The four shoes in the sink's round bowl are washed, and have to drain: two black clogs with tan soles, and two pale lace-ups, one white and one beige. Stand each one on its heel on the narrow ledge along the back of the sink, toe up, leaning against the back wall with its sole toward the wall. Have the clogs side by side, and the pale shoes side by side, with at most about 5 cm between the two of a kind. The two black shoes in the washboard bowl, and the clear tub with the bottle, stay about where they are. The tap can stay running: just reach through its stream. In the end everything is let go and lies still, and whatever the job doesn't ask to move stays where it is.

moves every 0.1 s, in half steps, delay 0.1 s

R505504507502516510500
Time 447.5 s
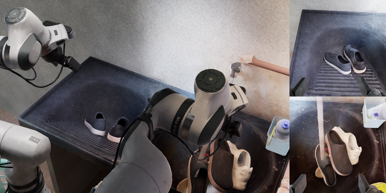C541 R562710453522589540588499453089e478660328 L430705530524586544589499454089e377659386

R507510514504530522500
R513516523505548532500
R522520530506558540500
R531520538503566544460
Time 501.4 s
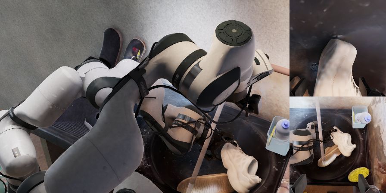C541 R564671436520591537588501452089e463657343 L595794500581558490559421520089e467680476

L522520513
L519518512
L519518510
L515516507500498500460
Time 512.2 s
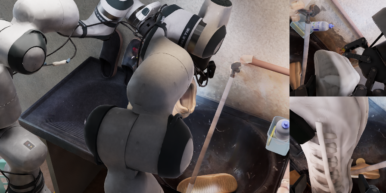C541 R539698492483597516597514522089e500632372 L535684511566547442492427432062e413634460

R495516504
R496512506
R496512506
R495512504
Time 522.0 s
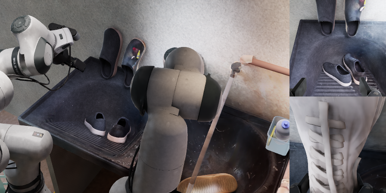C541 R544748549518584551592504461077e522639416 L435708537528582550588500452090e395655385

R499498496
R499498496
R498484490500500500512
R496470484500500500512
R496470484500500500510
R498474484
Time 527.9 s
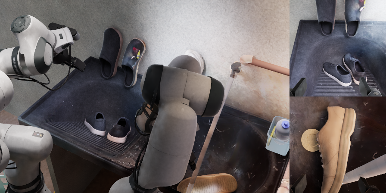C541 R550794479544577454534438429089e528651433 L436708537528582550588500452090e395655386

hold
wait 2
R513522484
R528546471
R528552466
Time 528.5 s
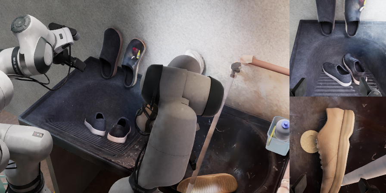C541 R553795478545576453534437430089e528652434 L436708537528582550588500452090e395655386

R528572460
R527582458
R524578461504502505500
R519572463504502505500
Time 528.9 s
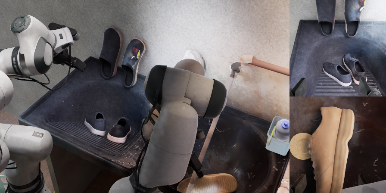C541 R559803473546575453533436431089e531654436 L436708537528582550588500452090e395655386

R508552476505502507500
R498534488505500507500
R493520494507500506500
R491512499506500504500
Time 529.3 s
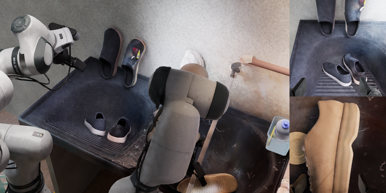C541 R561808470545575452533436431089e533657437 L436708537528582550588500452090e395655386

R490512497504500505500
R490510495504500505500
R492510495504502505460
R496506495503502503460
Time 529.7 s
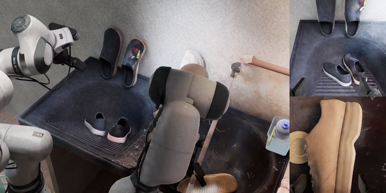C541 R560809470545576453534438430086e533657437 L436708537528582550588500452090e395655386

R499502496501500502460
R498498501501500502460
R502496493497500499460
R502498493497502499460
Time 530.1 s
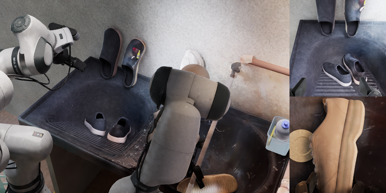C541 R559810471544578455535439429059e533657437 L436708537528582550588500452090e395655386

R502498493497502499460
R502498493497502499460
R502498493
R502498493
R502498493
R502498495
R502480495
R502464495
R502438495
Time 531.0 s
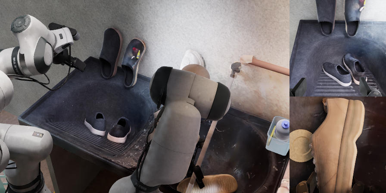C541 R560810470544577454534438429058e533656436 L436708537528582550588500452090e395655386

R499416498
R496382506
R493356509
R491340510
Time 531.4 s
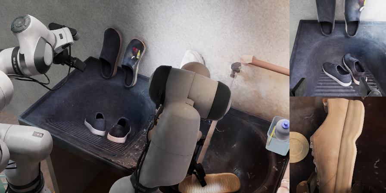C541 R561800469543576452532437429057e531651431 L436708537528582550588500452090e395655386

R490334508503494501490
R489374506503494503490
R491416503503494503490
R490454502501496504490
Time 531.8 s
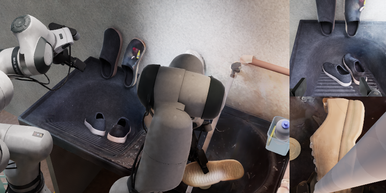C541 R561782470544576453532438428057e525643422 L436708537528582550588500452090e395655386

R488478502
R488486507499496504490
R490486512499496504490
R490484514
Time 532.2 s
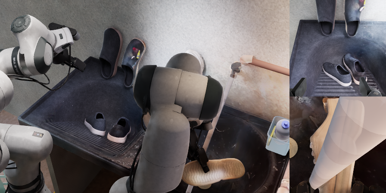C541 R560781468544577453533438429057e523641419 L436708537528582550588500452090e395655386

R495484515
R498486511
R501490508
R499496504
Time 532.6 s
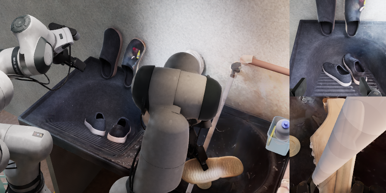C541 R560779470544577454534439429057e522640418 L436708537528582550588500452090e395655386

hold
hold
R500504500
R501504502
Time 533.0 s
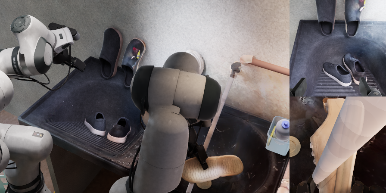C541 R559779470544577454534438429057e522640418 L436708537528582550588500452090e395655386

R503504501
R503504501
R503506501
R488474513499496515490 L519494493495494491500
R473442525500490528490 L536486489491488482500
R459404539501482542490 L558478483485480471500
R455370546503476548490 L572474480483476466500
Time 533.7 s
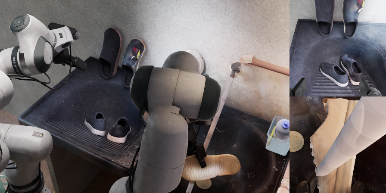C541 R556775473536581454543442431057e520639415 L438707536532581549589492455090e395655386

R451352546507470553490 L585470477480472463500
R448348545507468555490 L591470475477470460500
R448354545512466555490 L593470474472468459500
R450362544512466555490 L593470474470468460500
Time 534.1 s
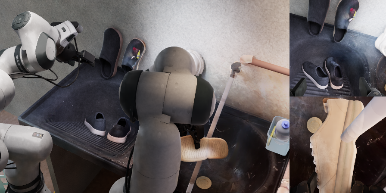C541 R546754481517590460567460438057e515635406 L450702532542579546590471468090e394655386

R451370548516466554490 L594472476468468460500
R454376549517466551490 L594472478468470459500
R457380552519466551490 L594474478466470459500
R460382553521466552490 L592474479464470460500e505480519
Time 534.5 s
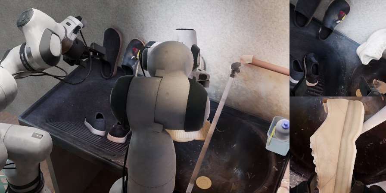C541 R536736488496594467585486449057e511633400 L462697528552575541585449486090e394655386

R460384555525468551490 L592474479463470463500e508478523
R461386557527468550490 L591474480461470463500
R461388557530470547490 L589474482460472466500
R461390557532470546490 L587476483460472466500
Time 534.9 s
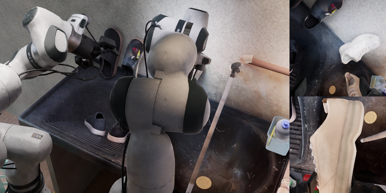C541 R527719495475594476593515465057e511633399 L475692524561570536574433506090e394653388

R463396556534472545490 L583478482460476468500
R466400557535474543490 L579480484462476471500
R473412555533476539490 L572484486465480474500
R477422553532480535490 L566484489466480478500
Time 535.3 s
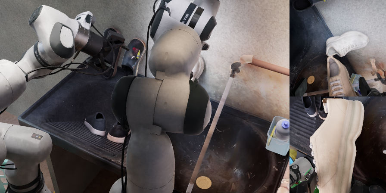C541 R518703502457589486590541485057e512633399 L486688521569566531561425525089e395651391

R484436549527484528490 L558488489470482481500
R489448547526488525490 L552490491472484482500
R502468535517494517490 L537496495481488488500
R512482526510498509490 L523502500487492494500
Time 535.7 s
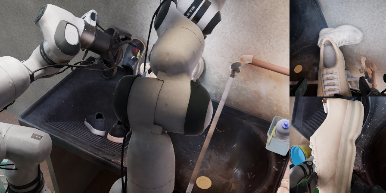C541 R512694507446584492584554499057e513633399 L493686519573562527552423537089e395649393

R520494518504502505490 L513506502490492497500
R521498518 L510506503493494498500
R521498518503506501490 L508506504496494499500
R521498516503506501490 L508506504496494499500
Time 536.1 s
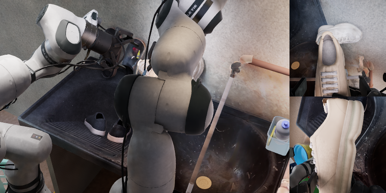C541 R512694507445583492583555501057e513633400 L494686519574562526551423539089e395648394

R518498515503506501490 L506506504496494501500
R513500512 L504504505
R505500509 L502502506
R500502506 L499502504
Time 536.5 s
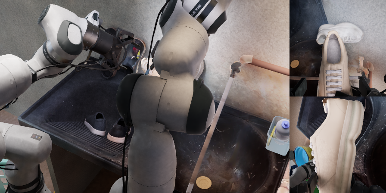C541 R515693508444583494583556500057e514633401 L495686519573563526550424542089e395648394

R495502504 L497502503
R495502504 L496502501
L496502501
L496502499
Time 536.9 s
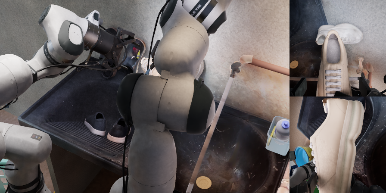C541 R514693509444583494583556500057e514633401 L495686519573562527549424542089e395648394

L496502499
hold
hold
hold
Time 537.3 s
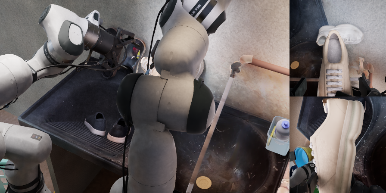C541 R515693509444583494583556500057e514633401 L495686520573563527550424542089e395648394

hold
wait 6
L514512503
L529526511
L544540516499498498500
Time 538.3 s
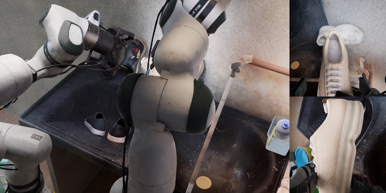C541 R514694509444583494583556500057e514633401 L495687520572563528551424541089e396647395

L556550520
L561550522
L559546521
L553536521
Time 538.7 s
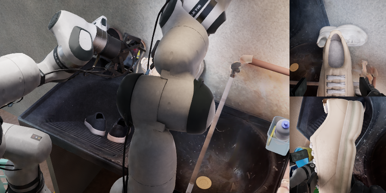C541 R514694509444583494583556500057e514633401 L501694521571564528550425543089e398644399

L546528521501504496500
L539520520501504496500
L532516518501504496500
L530512517502504495500
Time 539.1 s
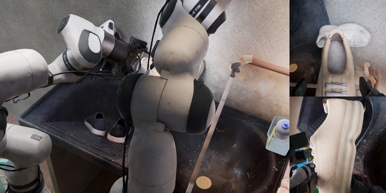C541 R514694509444583494583556500057e514633401 L506698523571565527551426544089e400641404

L527512516502502495500
L526512514502502495500
L526514514502502495500
L524512513502502495500
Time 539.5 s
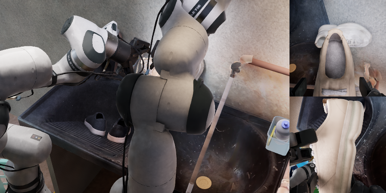C541 R514694509444583494583556500057e514633401 L508699524571565527550426544089e401640407

L519508510502502495500
L514504510503504497500
L510502509503504497500
L510502509503502497500
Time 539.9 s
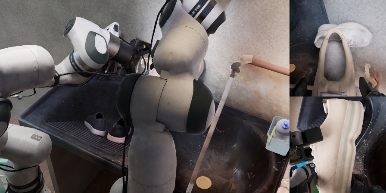C541 R514694509444583494583556500057e514633401 L509700524572564527550426544089e401639409

L507502508
L507502508
L505502507501502497460
L502500506502502499460
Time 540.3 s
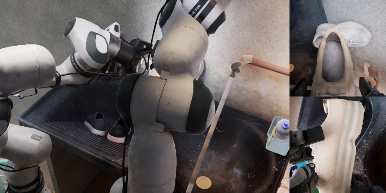C541 R514694509444583494583556500057e514633401 L510700525573563527549425543087e402638409

L499500504502500499460
L499498503500500500460
R499500496 L498498501500500500460
R495500491 L500498500500498500460
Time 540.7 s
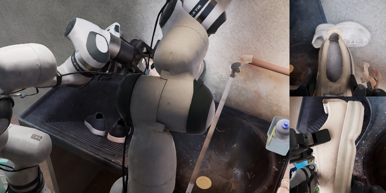C541 R516694510445583496583555499057e514633401 L511701525573563527550424542058e402638410

R493500492 L498496501500498500460
R491500493 L498496501500498500460
R491500493 L498496501500498500460
R491500493 L498496501
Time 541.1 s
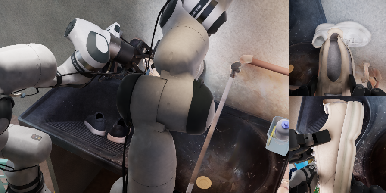C541 R516694510445583496583555499057e514633401 L511701525573563527550424542058e402638410

R491500493 L498496501
R491500493 L498496501
R491500493 L498496501
R491500493 L498496501
R491500493 L498496501
R491500493 L498496501
R491500493 L498496501
R491500493 L498496501
R491500493 L498496501
R491500493 L498496501
R491500493 L498496501
R491500493498496501532 L498496501
R491500493498496501532 L498496501
R491500493498496501532 L498496501
R491498493499496503524 L501500496498500501460
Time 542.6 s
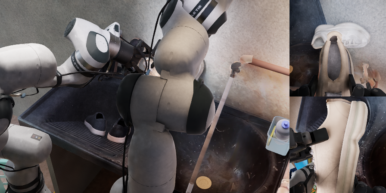C541 R515694510445583496584555499074e514633400 L510701526573563528549424542054e402638410

R493498492499496503515 L500496494499500498460
R498502494499496503505 L499490496499500498460
R499506498 L497490497499500498460
R502506499 L497490497499500498460
